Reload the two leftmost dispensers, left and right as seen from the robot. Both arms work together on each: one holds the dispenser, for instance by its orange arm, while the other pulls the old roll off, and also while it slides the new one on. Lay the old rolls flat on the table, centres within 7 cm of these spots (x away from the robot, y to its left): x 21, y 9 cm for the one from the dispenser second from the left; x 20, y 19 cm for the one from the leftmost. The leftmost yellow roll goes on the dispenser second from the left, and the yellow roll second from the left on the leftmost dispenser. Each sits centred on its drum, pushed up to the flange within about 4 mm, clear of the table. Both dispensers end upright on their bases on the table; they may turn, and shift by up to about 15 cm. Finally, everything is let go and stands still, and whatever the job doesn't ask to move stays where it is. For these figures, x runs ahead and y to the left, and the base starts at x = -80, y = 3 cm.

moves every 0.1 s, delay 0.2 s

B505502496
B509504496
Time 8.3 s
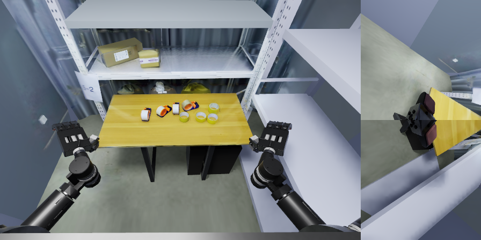C548 R618695379482561578598506518117e618652259 L368694376514562577599496485122e375651259 E500548

B514507496
B518509497
B520510496
B521511496
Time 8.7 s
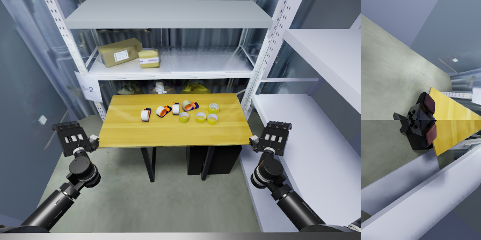C548 R617695379482561578598506518117e618652259 L368695377514562577599496485122e375651260 E500548

B521511496
B521511496
B521511496
B521511496
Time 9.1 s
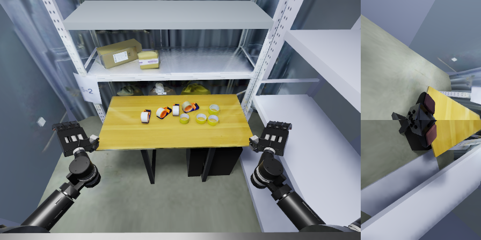C548 R619697380483561578598506517117e619654260 L370697379514562577599496485122e376653261 E500548

B521511496
B521511496
B521511496
B521510495
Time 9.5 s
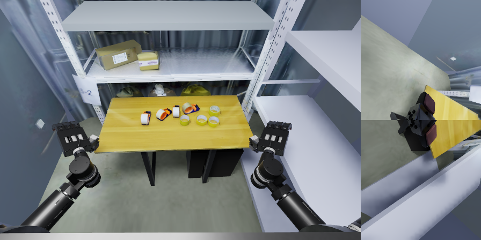C549 R618698378482561578598506518117e618655257 L368698375514562577599496485122e375654258 E500548

B521510495
B521511495
B521511496
B521511496
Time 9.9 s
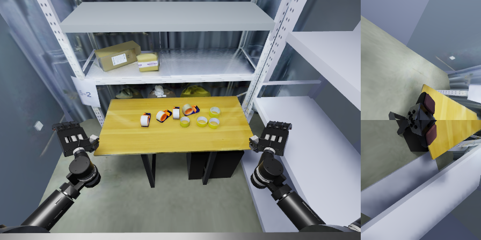C548 R618696380482561578598506518117e619653260 L369696377513562577599496486122e376653260 E500548

B521511496
B521511496
B521511495
B521511495
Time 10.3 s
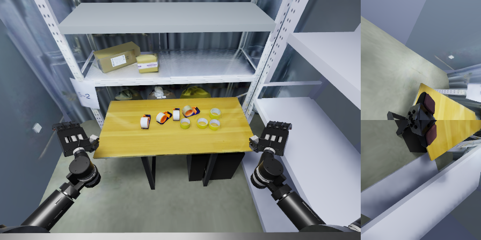C548 R614695380482561578598506518117e615652260 L364695377514562577599496485122e372651260 E500548

B521511496
B521511496
B521511496
B521511496
